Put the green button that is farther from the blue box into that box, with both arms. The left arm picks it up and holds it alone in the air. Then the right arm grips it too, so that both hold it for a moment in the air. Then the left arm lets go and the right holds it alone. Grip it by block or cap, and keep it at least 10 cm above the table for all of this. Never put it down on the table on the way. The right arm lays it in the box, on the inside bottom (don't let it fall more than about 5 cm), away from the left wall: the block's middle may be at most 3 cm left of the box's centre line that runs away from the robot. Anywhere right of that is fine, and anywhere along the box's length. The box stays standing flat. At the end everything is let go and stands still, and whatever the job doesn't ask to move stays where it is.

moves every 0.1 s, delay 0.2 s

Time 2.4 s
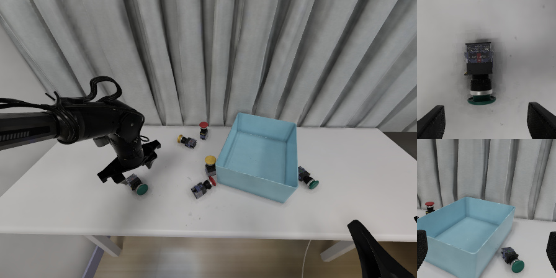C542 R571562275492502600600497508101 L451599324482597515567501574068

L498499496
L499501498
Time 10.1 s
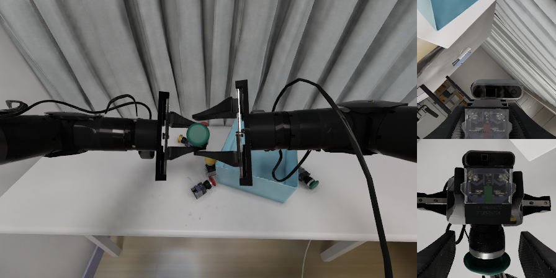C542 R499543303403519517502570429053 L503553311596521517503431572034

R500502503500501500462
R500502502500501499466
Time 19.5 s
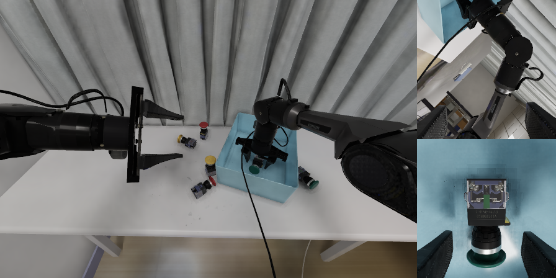C542 R548608344506599510586500449058 L492550309592529525502431572065

R501447492511500503500
R501465494508500502500
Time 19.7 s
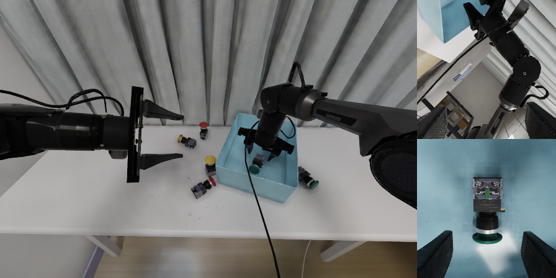C542 R548597343504598517586505449058 L492550309592529525502431572065

R500486498504500501500
R499498500
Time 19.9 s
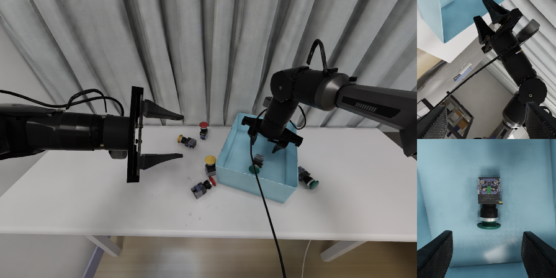C542 R548587341502597523586510449058 L492550309592529525502431572065

R499503502
R499503503
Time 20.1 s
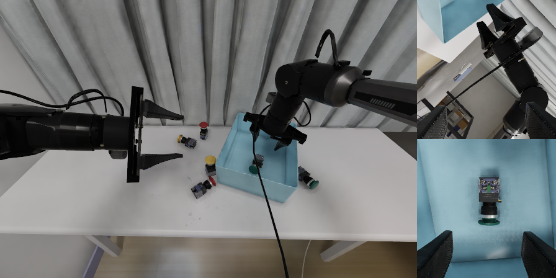C542 R548584340502597525586511450058 L492550309592529525502431572065

R498502504
R498502504
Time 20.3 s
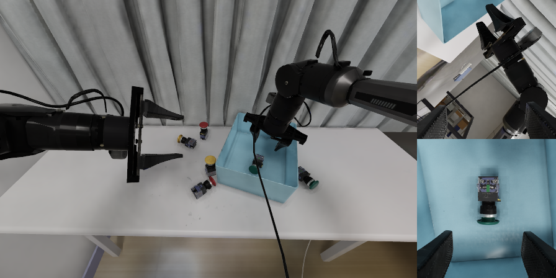C542 R549584340502597525586511450058 L492550309592529525502431572065

R498502503
R499502503
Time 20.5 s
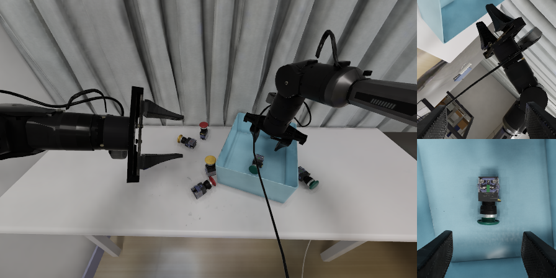C542 R548584340502597525586511450058 L492550309592529525502431572065

R499502502
R499502501
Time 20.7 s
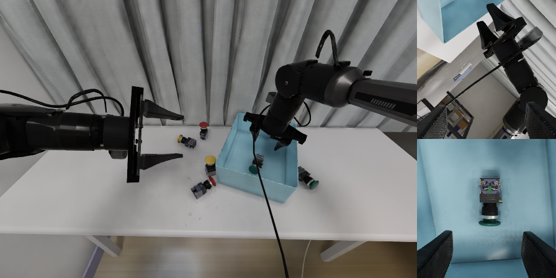C542 R548584341502597526586512450058 L492550309592529525502431572065

R499502501
hold
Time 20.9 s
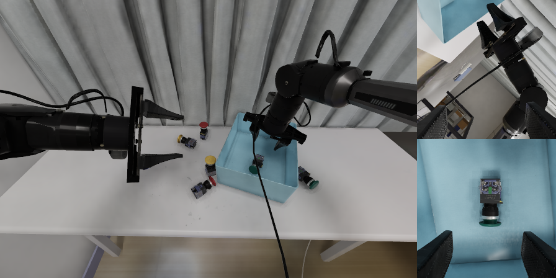C542 R548584341502597526586512450058 L492550309592529525502431572065

hold
hold
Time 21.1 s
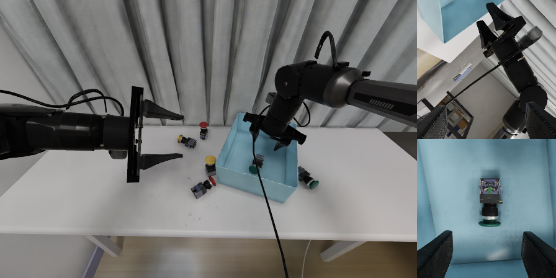C542 R548585341502597525586512450058 L492550309592529525502431572065

hold
hold
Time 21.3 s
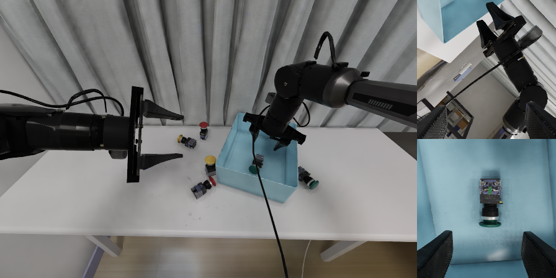C542 R548585341502597525586512450058 L492550309592529525502431572065

hold
hold
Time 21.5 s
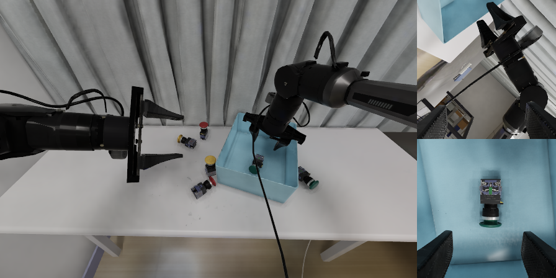C542 R548585341502597526586512450058 L492550309592529525502431572065

hold
hold
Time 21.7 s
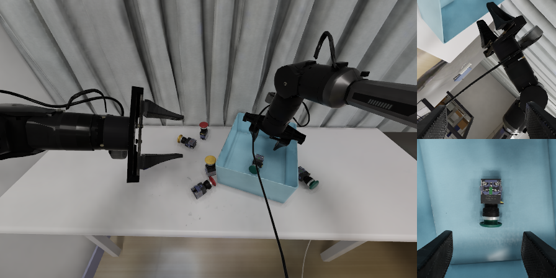C542 R548585341502597526586512450058 L492550309592529525502431572065

hold
hold
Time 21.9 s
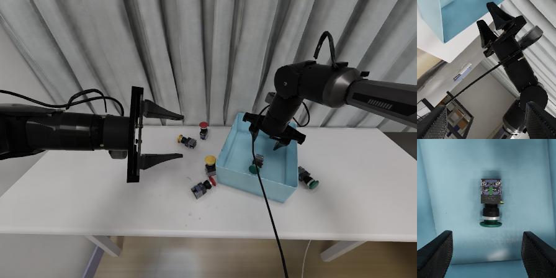C542 R548585341502597526586512450058 L492550309592529525502431572065

hold
hold
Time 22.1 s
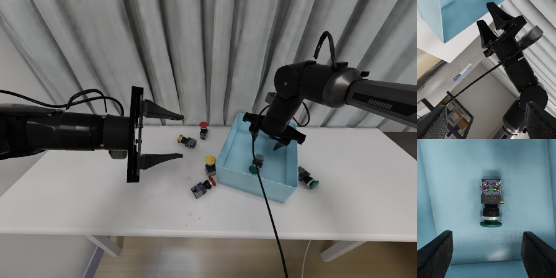C542 R548585341502597526586512450058 L492550309592529525502431572065

hold
hold
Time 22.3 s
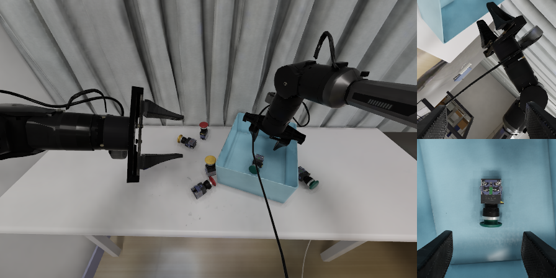C542 R548585341502597526586512450058 L492550309592529525502431572065

hold
hold
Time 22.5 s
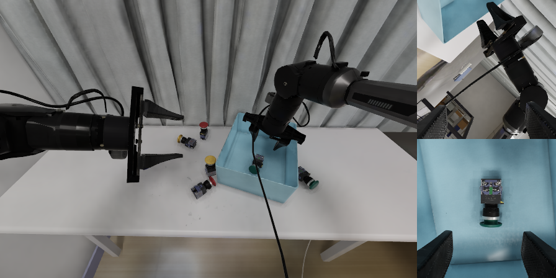C542 R548585341502597526586512450058 L492550309592529525502431572065

done
